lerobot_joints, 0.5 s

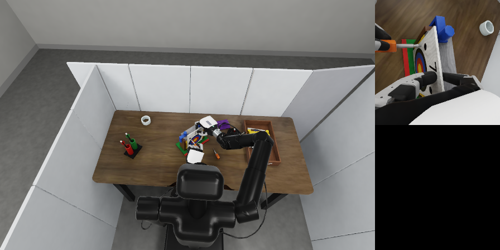R joints -90 -34 119 -5 37 12 -45, 519 -16 172, 11 58 -81, 79 44 43, 4, tips -5 132 176, -4 154 173, -14 122 115, -33 124 111, -52 127 109. L joints 8 -11 -33 -9 131 19 11, 421 -9 146, 93 -3 -38, 32 -50 81, 16, tips 9 126 177, 7 160 174, 17 124 115, 36 124 110, 55 128 108. Camera -186 30 1253, 57 1 -82, 1 -100 -1
{"right_j1.pos": -89.8, "right_j2.pos": -34.4, "right_j3.pos": 119.0, "right_j4.pos": -5.2, "right_j5.pos": 36.7, "right_j6.pos": 12.4, "right_j7.pos": -45.5, "right_grip.pos": 4, "right_thumb_x.pos": -4.9, "right_thumb_y.pos": 132.4, "right_thumb_z.pos": 176.0, "right_index_x.pos": -4.1, "right_index_y.pos": 153.6, "right_index_z.pos": 173.4, "right_middle_x.pos": -14.1, "right_middle_y.pos": 122.1, "right_middle_z.pos": 114.6, "right_ring_x.pos": -33.3, "right_ring_y.pos": 124.2, "right_ring_z.pos": 111.3, "right_little_x.pos": -52.1, "right_little_y.pos": 127.2, "right_little_z.pos": 108.8, "left_j1.pos": 8.2, "left_j2.pos": -11.1, "left_j3.pos": -32.9, "left_j4.pos": -8.6, "left_j5.pos": 131.3, "left_j6.pos": 19.4, "left_j7.pos": 11.4, "left_grip.pos": 15, "left_thumb_x.pos": 9.2, "left_thumb_y.pos": 125.6, "left_thumb_z.pos": 177.3, "left_index_x.pos": 7.2, "left_index_y.pos": 160.1, "left_index_z.pos": 174.2, "left_middle_x.pos": 17.2, "left_middle_y.pos": 123.8, "left_middle_z.pos": 114.5, "left_ring_x.pos": 35.6, "left_ring_y.pos": 123.9, "left_ring_z.pos": 110.2, "left_little_x.pos": 55.0, "left_little_y.pos": 127.6, "left_little_z.pos": 107.9}

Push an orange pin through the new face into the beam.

{"right_j1.pos": -89.8, "right_j2.pos": -34.4, "right_j3.pos": 119.0, "right_j4.pos": -5.2, "right_j5.pos": 36.7, "right_j6.pos": 12.4, "right_j7.pos": -45.5, "right_grip.pos": 0, "right_thumb_x.pos": -4.9, "right_thumb_y.pos": 132.0, "right_thumb_z.pos": 176.2, "right_index_x.pos": -4.0, "right_index_y.pos": 153.4, "right_index_z.pos": 173.2, "right_middle_x.pos": -14.1, "right_middle_y.pos": 122.1, "right_middle_z.pos": 114.6, "right_ring_x.pos": -33.3, "right_ring_y.pos": 124.2, "right_ring_z.pos": 111.3, "right_little_x.pos": -52.1, "right_little_y.pos": 127.2, "right_little_z.pos": 108.7, "left_j1.pos": 8.0, "left_j2.pos": -11.1, "left_j3.pos": -30.3, "left_j4.pos": -8.4, "left_j5.pos": 130.4, "left_j6.pos": 17.1, "left_j7.pos": 13.2, "left_grip.pos": 0, "left_thumb_x.pos": 9.2, "left_thumb_y.pos": 125.1, "left_thumb_z.pos": 177.5, "left_index_x.pos": 7.3, "left_index_y.pos": 160.4, "left_index_z.pos": 174.3, "left_middle_x.pos": 17.2, "left_middle_y.pos": 123.8, "left_middle_z.pos": 114.5, "left_ring_x.pos": 35.6, "left_ring_y.pos": 123.9, "left_ring_z.pos": 110.1, "left_little_x.pos": 55.0, "left_little_y.pos": 127.6, "left_little_z.pos": 107.9}
